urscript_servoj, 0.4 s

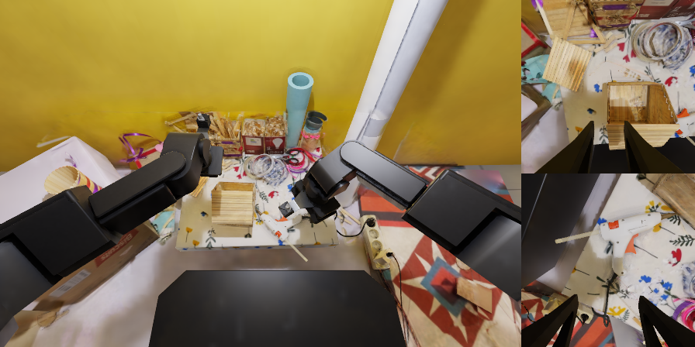R joints -31 21 54 -78 -9 76 53, 441 -87 132, -8 14 -99, 87 50 0, 60. L joints 28 -30 -57 99 40 48 -71, 529 169 208, 31 -2 -95, -7 -100 0, 29. Torso joints 248. Base. Camera 217 28 721, 50 1 -87, 0 -100 -1
servoj([-0.5429, 0.3588, 0.9443, -1.3560, -0.1616, 1.3271, 0.9186]) # right
rq_move(103) # right
servoj([0.4932, -0.5298, -0.9995, 1.7200, 0.6948, 0.8453, -1.2471]) # left
rq_move(180) # left
set_torso([0.248])
set_base([0.000, 0.000, 0.0000])

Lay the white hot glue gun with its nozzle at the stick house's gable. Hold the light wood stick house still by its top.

servoj([-0.5533, 0.3681, 0.9476, -1.3590, -0.1656, 1.3271, 0.9186]) # right
rq_move(102) # right
servoj([0.4917, -0.5323, -0.9995, 1.7238, 0.6926, 0.8453, -1.2471]) # left
rq_move(179) # left
